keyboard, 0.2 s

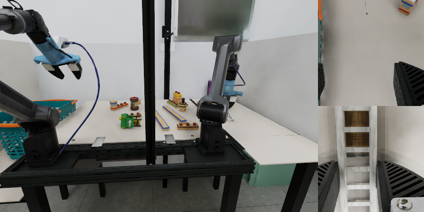R 400 296 904, 6 96 26, 98 -1 -18, 31. L -387 83 681, 1 75 66, 100 -1 -1, 59. Camera 318, 0 31 95, 100 0 0

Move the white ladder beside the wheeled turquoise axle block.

R> x31
